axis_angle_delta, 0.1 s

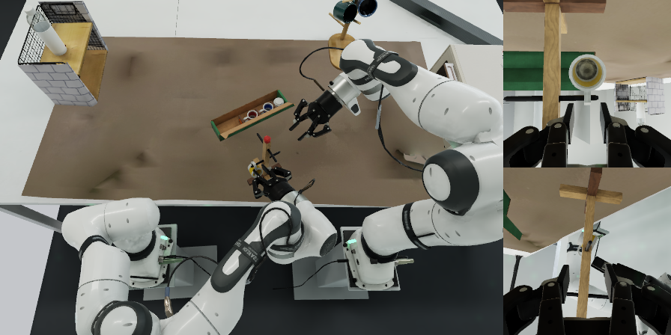R 309 -122 201, -48 70 -54, -79 -60 -8, 42. L 191 -2 159, 76 49 -42, -54 84 1, 30. Camera -203 21 1079, 40 0 -92, 1 -100 0

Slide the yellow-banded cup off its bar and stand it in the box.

right position: -0.8 -0.3 2.0; rotation: 0.56 0.66 -0.49 5.3; gripper: 4.2
left position: 0.0 0.0 0.0; rotation: 0.81 -0.58 -0.09 0.1; gripper: 3.0
